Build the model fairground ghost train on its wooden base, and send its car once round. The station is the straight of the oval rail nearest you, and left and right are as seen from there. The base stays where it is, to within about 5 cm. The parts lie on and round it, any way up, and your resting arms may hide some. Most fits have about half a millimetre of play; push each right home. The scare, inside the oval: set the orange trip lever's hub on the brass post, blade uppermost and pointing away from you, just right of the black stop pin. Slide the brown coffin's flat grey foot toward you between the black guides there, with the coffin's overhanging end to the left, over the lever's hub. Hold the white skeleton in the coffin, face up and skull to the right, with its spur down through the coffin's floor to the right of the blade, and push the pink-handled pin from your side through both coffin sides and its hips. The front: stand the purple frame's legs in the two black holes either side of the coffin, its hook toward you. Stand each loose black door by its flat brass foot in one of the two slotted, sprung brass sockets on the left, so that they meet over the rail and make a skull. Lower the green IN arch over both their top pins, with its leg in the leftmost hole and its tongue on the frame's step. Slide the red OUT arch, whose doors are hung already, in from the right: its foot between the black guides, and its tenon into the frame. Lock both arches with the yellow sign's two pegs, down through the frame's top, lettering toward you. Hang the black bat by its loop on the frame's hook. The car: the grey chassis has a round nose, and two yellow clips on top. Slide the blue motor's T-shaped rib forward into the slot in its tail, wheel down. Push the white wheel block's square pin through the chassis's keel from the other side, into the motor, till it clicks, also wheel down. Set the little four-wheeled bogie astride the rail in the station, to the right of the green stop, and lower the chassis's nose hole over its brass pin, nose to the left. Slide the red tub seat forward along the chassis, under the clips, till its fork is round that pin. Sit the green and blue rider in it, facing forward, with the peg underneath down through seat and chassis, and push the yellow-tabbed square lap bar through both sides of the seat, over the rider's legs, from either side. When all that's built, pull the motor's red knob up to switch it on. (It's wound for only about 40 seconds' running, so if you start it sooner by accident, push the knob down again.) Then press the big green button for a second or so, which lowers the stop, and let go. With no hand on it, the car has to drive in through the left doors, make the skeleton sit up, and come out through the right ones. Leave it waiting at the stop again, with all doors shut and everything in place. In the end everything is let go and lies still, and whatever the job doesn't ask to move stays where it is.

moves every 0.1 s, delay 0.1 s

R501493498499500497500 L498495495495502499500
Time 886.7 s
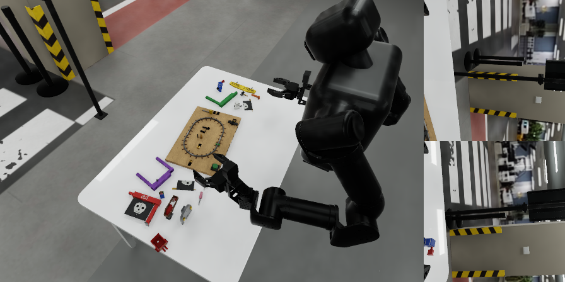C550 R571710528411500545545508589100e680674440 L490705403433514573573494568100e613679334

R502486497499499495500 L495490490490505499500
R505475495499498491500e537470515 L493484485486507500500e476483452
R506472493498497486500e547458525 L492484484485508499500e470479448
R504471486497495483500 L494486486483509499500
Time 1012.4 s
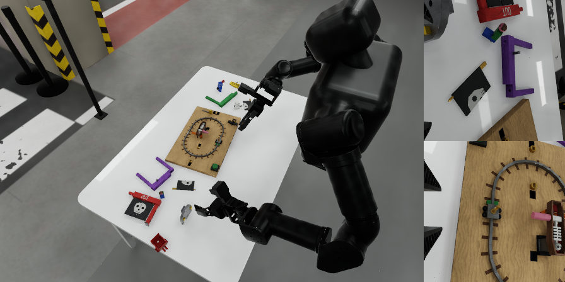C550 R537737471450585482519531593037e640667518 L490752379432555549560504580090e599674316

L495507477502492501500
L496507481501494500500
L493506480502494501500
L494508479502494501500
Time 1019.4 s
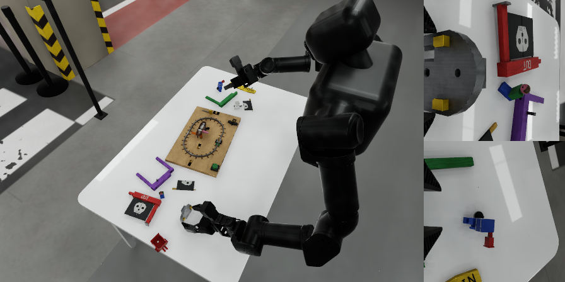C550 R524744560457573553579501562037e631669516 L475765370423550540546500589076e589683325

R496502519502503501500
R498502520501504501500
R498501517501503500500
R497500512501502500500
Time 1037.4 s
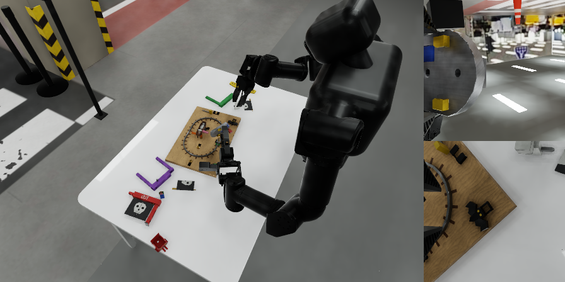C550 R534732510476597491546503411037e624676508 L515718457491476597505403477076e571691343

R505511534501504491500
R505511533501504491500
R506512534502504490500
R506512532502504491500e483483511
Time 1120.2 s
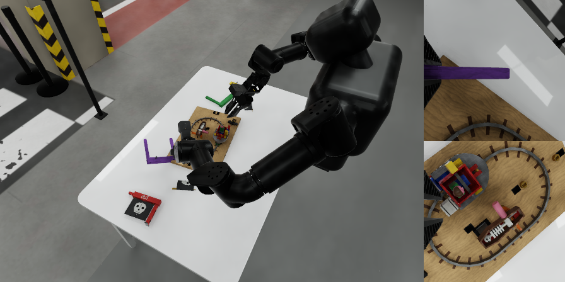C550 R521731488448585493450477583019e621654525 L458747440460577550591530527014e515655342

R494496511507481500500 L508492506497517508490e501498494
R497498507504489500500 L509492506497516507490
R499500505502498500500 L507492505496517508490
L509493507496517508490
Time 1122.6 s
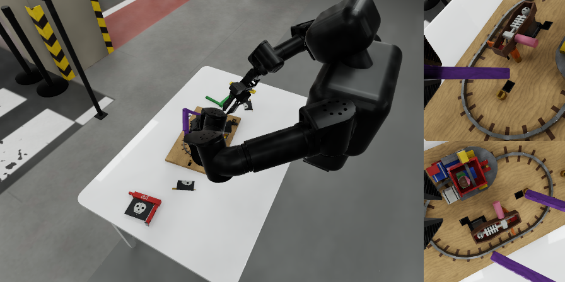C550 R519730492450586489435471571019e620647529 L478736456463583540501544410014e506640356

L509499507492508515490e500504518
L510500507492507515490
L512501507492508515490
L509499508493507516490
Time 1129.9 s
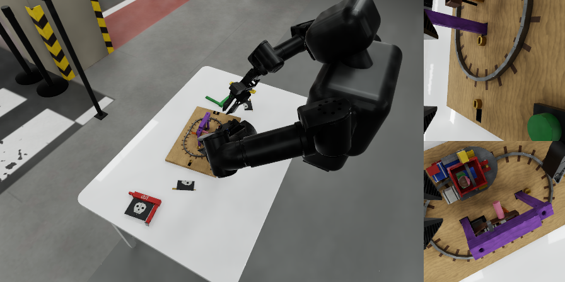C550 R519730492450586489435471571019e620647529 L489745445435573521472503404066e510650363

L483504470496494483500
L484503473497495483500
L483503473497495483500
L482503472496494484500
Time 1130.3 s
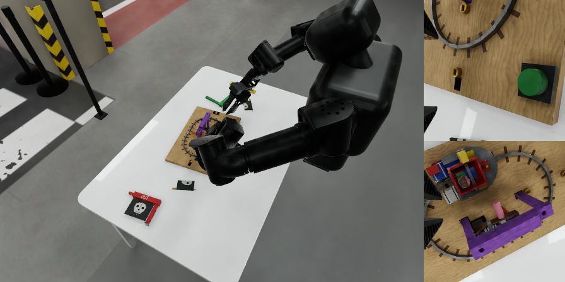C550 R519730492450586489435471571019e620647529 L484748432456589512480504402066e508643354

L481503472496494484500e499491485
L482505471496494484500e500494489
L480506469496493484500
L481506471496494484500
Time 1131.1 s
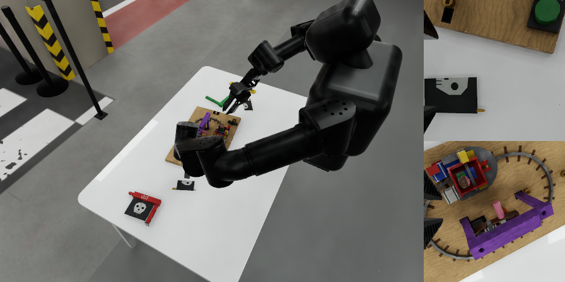C550 R519730492450586489435471571019e620647529 L476752413491600501492500400066e507639351

L491503487498498495500
L493503489498498497500
L497505494
L499508495500499498500
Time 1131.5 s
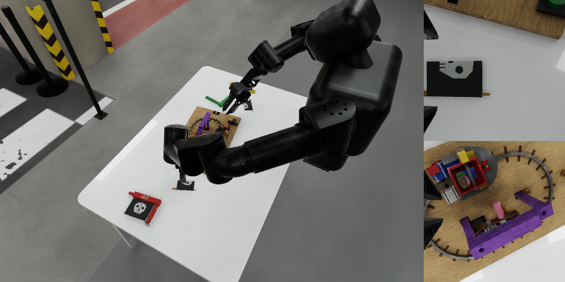C550 R519730492450586489435471571019e620647529 L472753408498600499495499400066e506639354

L500509496
L499508496
L500508496
L500507497499500499500
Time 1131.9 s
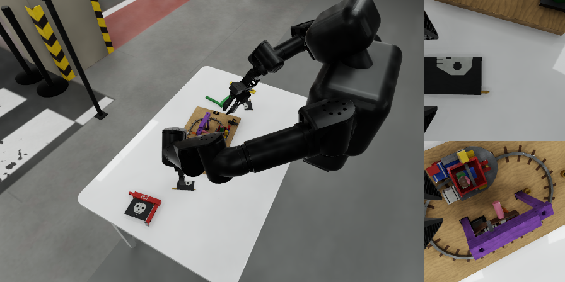C550 R519730492450586489435471571019e620647529 L472756407499600499495499400066e506641355

L500504498
hold
hold
hold
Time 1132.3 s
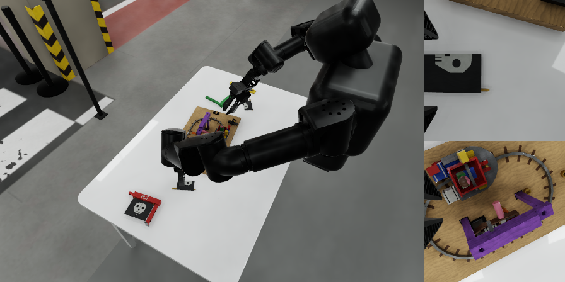C550 R519730492450586489435471571019e620647529 L472757407500600499495499400066e507642356

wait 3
L500506500
L500512500
L501515498
L501514498
L501509498
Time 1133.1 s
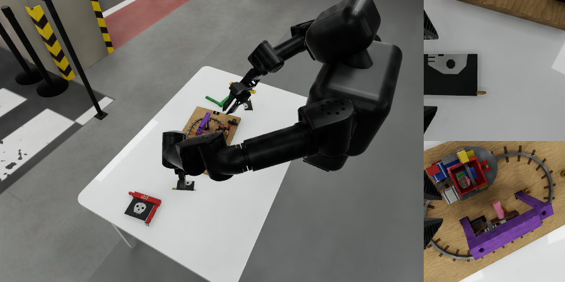C550 R519730492450586489435471571019e620647529 L472761407500600499496499400066e507644359

L500507498
L499508499
L500509499
L500508498
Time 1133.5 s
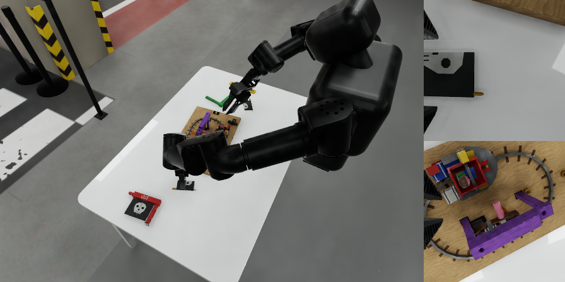C550 R519730492450586489435471571019e620647529 L472765407500600499496499400066e508646361

L499506498
L500506499
L500507499
L500506498
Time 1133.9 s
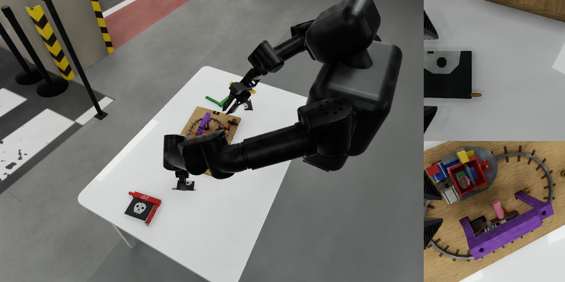C550 R519730492450586489435471571019e620647529 L473768407500600499496499400066e508648362

L499503498
hold
L500501499500501500460
L500501499500501500460
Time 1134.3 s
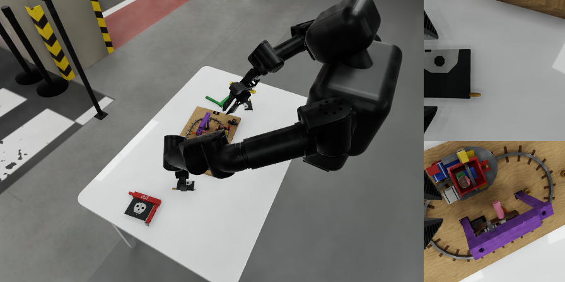C550 R519730492450586489435471571019e620647529 L472768407500600499496499400063e509648363

L500500499500500501460
L500500499499500501460
L500500499500500500460
L500500499500500500460
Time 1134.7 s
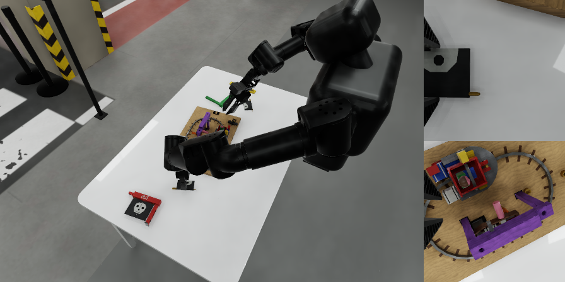C550 R519730492450586489435471571019e620647529 L472768407500600499495499400049e509648363

hold
hold
hold
hold
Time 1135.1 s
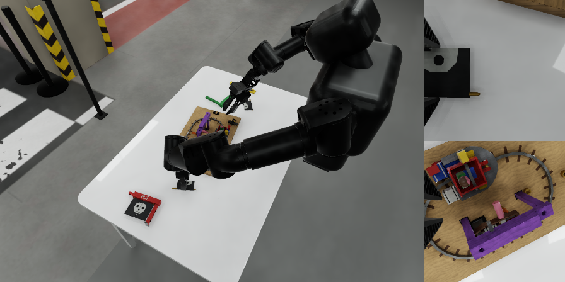C550 R519730492450586489435471571019e621647529 L472768406500600499495499400049e508647362

R504496495493502501500 L500494500
R507493490485505502500 L500488500
R508492491482506503500 L502478506502498500490
R507492491483506504500 L505472512504497500490
R507494494484507503500 L513473521507493499490
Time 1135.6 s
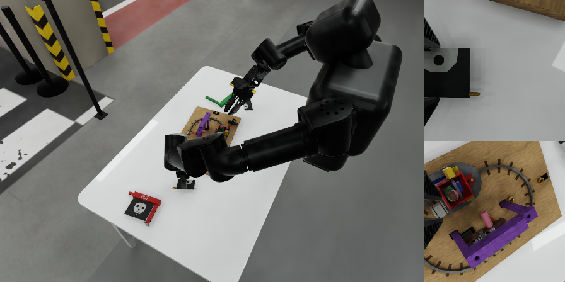C550 R522727487446580475440484579019e627646530 L474763406500600498497498400049e508645358

R507495494484506503500 L520477527510489498490
R504496497489504502500 L518484522508491498490
R506497497488505502500 L518484520509490499490
R505494493485506503500 L521482524511487499490
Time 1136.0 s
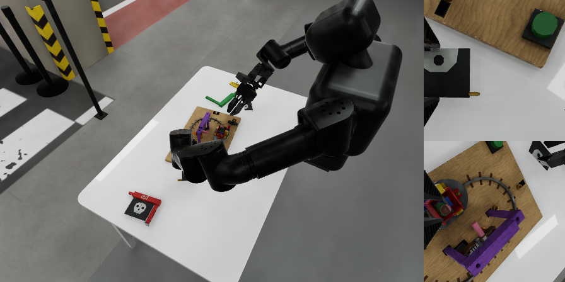C550 R524725484441572464447499585019e636646531 L480755414500600509510509401049e508642348

R506499499490504501500 L516488517508491498490
R504498497489504502500 L516487518508492498490
R504494494485506503500 L517484521510487499490
R508497494483506503500 L523482525512485498490e510507478
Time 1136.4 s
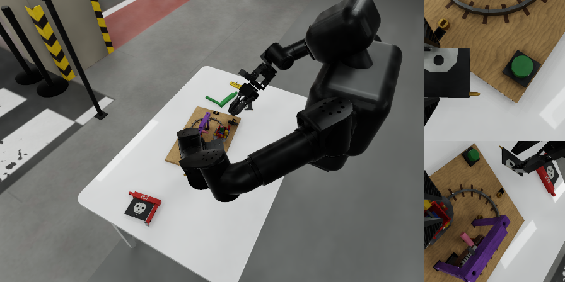C550 R525723480435561454453517587019e642646530 L487749422498597523529522407049e511642339

R507496494483506503500 L524482525512486497490e510509481
R507496495482507503500 L522482524512485497490
R507496494482507503500 L521481524512485498490
R508497494483506502500 L522482522512486498490
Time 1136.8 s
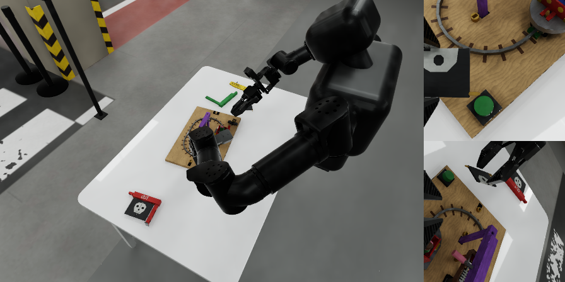C550 R527720477429546447459535584019e647647529 L494744430495593536547534418049e514644333

R508496493483506502500 L522482522512486498490
R508495492482506503500e513511491 L522482522512485498490
R509496491482506503500e513513490 L522482523512485498490
R508495490482507503500 L523482523512486498490
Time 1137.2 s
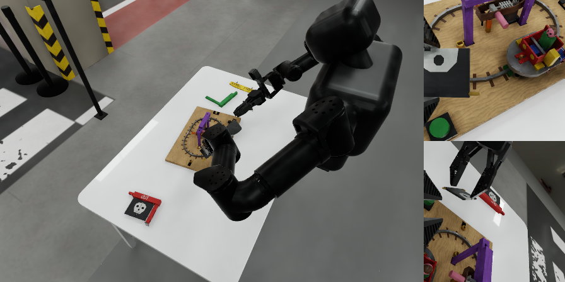C550 R531717473422527443464556575019e651651526 L503736439486585550565546440049e517648331

R508494490482507503500 L524481524512486498490
R499497488489504502500 L525481524511486497490
R492502487495502500500 L523481524511487497490
R491500491 L515487517507492499490e510522506
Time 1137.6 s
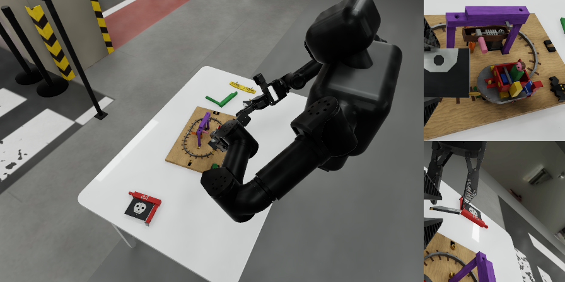C550 R530715469418515445468568566019e653655523 L511729449477577560577552463049e520655333

R497500497 L513490513505493499490e511521506
L512489513506493499490
L513488514506494499490
L509491511504495499490
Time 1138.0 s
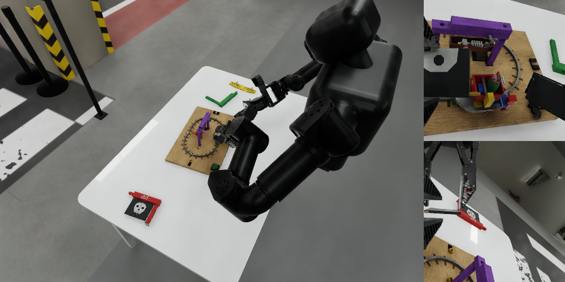C550 R530715468418514445468568566019e652657523 L516726453471573562580554474049e523662336

L507494508503497499490
L505495506503497499490
L504495505502497499490
L505495507502498500490
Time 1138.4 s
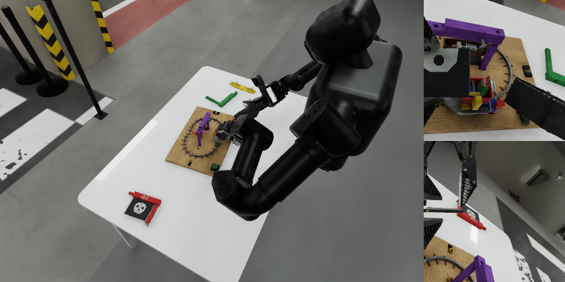C550 R530715468418515445468568566019e652657523 L518724456469571563582554479049e525666338

L504494507502498500490
L505495506502497500490
L504494506502497500490
L504497504
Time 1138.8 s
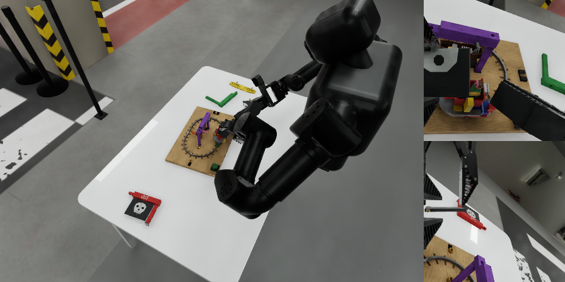C550 R530715468418515445468568566019e652657523 L520722458467570564582555483049e527669340

L500498502
hold
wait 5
R496501497
R492502495
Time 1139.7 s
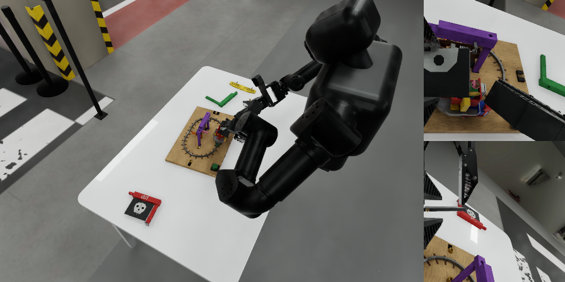C550 R529716468418515445468568566019e652657522 L520722458467569564582555484049e527670341

R489502492
R489503493
R491502493
R492501494
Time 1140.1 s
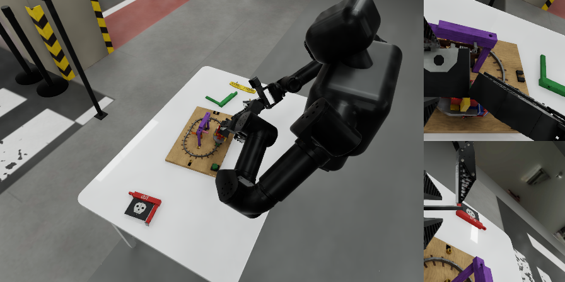C550 R526717465418515445468568566019e649660521 L520722458467569564582555484049e527670341

R492501495
R493501495
R495500496
R495500496
